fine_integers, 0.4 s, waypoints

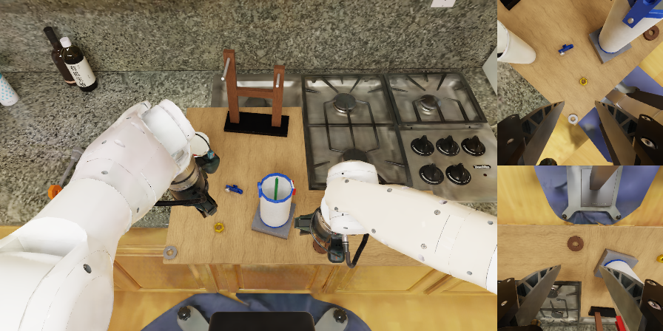R 339 -142 132, 25 -1 -97, -1 100 -1, 65. L 370 140 169, 9 -10 -99, -71 -71 1, 49. Camera -3 -2 877, 57 4 -82, 3 -100 -3
33883,-14179,13235,-208,28889,-141,6530,36968,13962,16877,28458,-11740,1818,4874

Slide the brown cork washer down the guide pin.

33355,-15549,9701,-258,29684,-99,6588,36966,13980,16868,28456,-11738,1817,4992
